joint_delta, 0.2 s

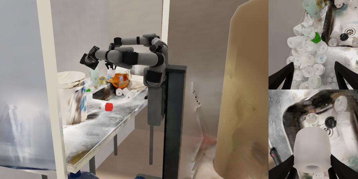R joints -87 64 -70 -90 33 45 -87, 456 -262 187, -16 42 -90, 84 -42 -34, 45. L joints -101 66 -80 -108 57 6 -41, 489 56 309, 36 -73 -58, -90 -12 -41, 64. Torso joints 609. Base. Camera -337 1697 796, 28 -90 -34, -96 -30 0

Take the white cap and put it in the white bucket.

R500489516501555550526488 L515500484470483465560504 B500500500
